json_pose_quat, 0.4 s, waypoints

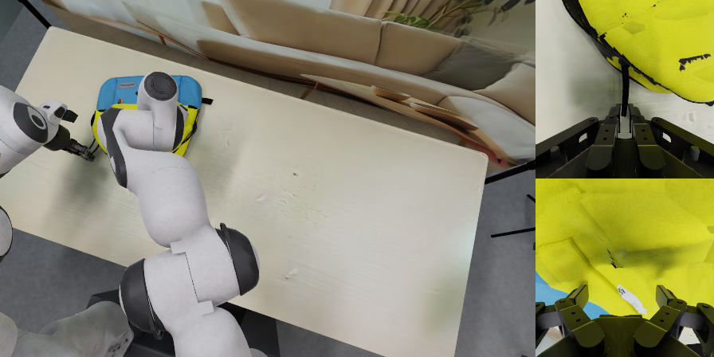R 622 293 77, 5 44 -90, -98 19 4, 85. L 459 454 42, -7 -26 -96, -4 -96 26, 9. Camera 324 -178 1003, 23 7 -97, 28 -96 0
{"right": {"position": [0.622, 0.293, 0.077], "rotation": [0.161, -0.617, 0.754, 0.157], "gripper": 0.085}, "left": {"position": [0.459, 0.454, 0.042], "rotation": [0.132, 0.990, -0.026, -0.030], "gripper": 0.009}}

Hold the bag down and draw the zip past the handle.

{"right": {"position": [0.631, 0.300, 0.058], "rotation": [0.178, -0.623, 0.747, 0.150]}, "left": {"rotation": [0.133, 0.990, -0.025, -0.030], "gripper": 0.000}}
